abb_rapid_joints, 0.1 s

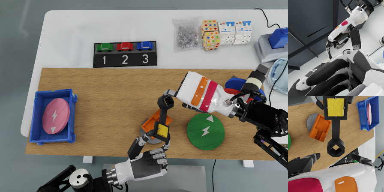R joints 48 -36 24 86 -121 -16 18, 396 -17 251, 11 54 -83, 19 81 55, 64, tips -26 104 191, -28 183 198, -32 130 140, -50 131 138, -69 135 136. L joints -6 20 -31 -89 -56 -12 32, 300 16 235, 80 -33 50, 2 -82 -57, 47, tips 25 115 192, 27 179 197, 33 132 139, 50 134 137, 68 137 135. Camera 174 23 875, 34 7 -94, 9 -100 -4
T_ROB_R: MoveAbsJ [48.0,-35.5,24.2,85.7,-120.8,-16.0,17.7], vmax, fine, tool0;
T_ROB_R: g_MoveTo 63.7;
T_ROB_R: Set_thumb [-26.3,103.8,191.0];
T_ROB_R: Set_index [-27.9,182.9,198.2];
T_ROB_R: Set_middle [-32.4,129.6,139.7];
T_ROB_R: Set_ring [-50.1,130.8,137.6];
T_ROB_R: Set_little [-69.2,135.3,135.8];
T_ROB_L: MoveAbsJ [-5.9,20.0,-31.4,-88.7,-55.9,-12.0,31.9], vmax, fine, tool0;
T_ROB_L: g_MoveTo 46.7;
T_ROB_L: Set_thumb [25.4,115.2,191.6];
T_ROB_L: Set_index [27.0,179.3,197.0];
T_ROB_L: Set_middle [32.9,132.3,138.7];
T_ROB_L: Set_ring [49.8,134.0,136.8];
T_ROB_L: Set_little [68.4,136.9,134.8];

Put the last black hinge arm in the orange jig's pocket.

T_ROB_R: MoveAbsJ [47.7,-34.1,23.6,84.4,-121.6,-16.6,17.3], vmax, fine, tool0;
T_ROB_R: g_MoveTo 72.1;
T_ROB_R: Set_thumb [-26.2,104.1,191.0];
T_ROB_R: Set_index [-27.8,182.6,198.2];
T_ROB_R: Set_ring [-50.1,130.9,137.5];
T_ROB_L: MoveAbsJ [-6.0,20.1,-31.3,-88.7,-56.0,-12.1,31.8], vmax, fine, tool0;
T_ROB_L: g_MoveTo 0.0;
T_ROB_L: Set_thumb [25.5,114.4,191.7];
